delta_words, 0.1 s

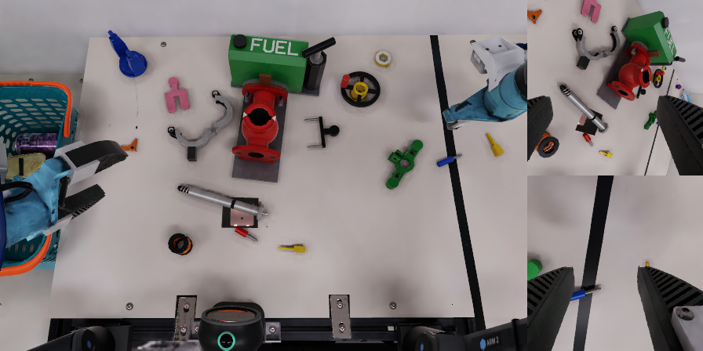R 386 623 294, 12 98 18, 97 -15 20, 53. L -231 503 150, 48 64 60, 58 -74 34, 93. Camera 709, -1 96 28, 100 1 0

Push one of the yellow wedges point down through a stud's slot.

R right 31 down 8 near 5 tipnear 1 ccw 2 tipleft 3 close 1 L right 0 tipaway 0 open 1
